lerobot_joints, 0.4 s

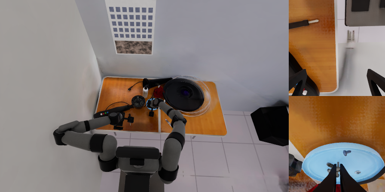R joints -49 14 -66 -55 -75 -28 -43, 546 -82 21, 34 -5 -94, 13 99 -1, 5. L joints -54 73 -75 -142 -6 58 -59, 295 173 174, -3 -1 -100, -100 0 3, 89. Camera -117 -32 1300, 51 3 -86, 5 -100 0
{"right_j1.pos": -49.1, "right_j2.pos": 14.1, "right_j3.pos": -66.2, "right_j4.pos": -55.4, "right_j5.pos": -74.9, "right_j6.pos": -27.7, "right_j7.pos": -42.9, "right_grip.pos": 6, "left_j1.pos": -54.2, "left_j2.pos": 72.6, "left_j3.pos": -74.8, "left_j4.pos": -142.2, "left_j5.pos": -6.0, "left_j6.pos": 58.4, "left_j7.pos": -58.6, "left_grip.pos": 99}

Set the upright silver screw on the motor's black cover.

{"right_j1.pos": -50.1, "right_j2.pos": 15.8, "right_j3.pos": -66.7, "right_j4.pos": -58.1, "right_j5.pos": -73.0, "right_j6.pos": -27.7, "right_j7.pos": -44.3, "right_grip.pos": 2, "left_j1.pos": -54.2, "left_j2.pos": 72.6, "left_j3.pos": -74.8, "left_j4.pos": -142.2, "left_j5.pos": -6.0, "left_j6.pos": 58.4, "left_j7.pos": -58.6, "left_grip.pos": 99}
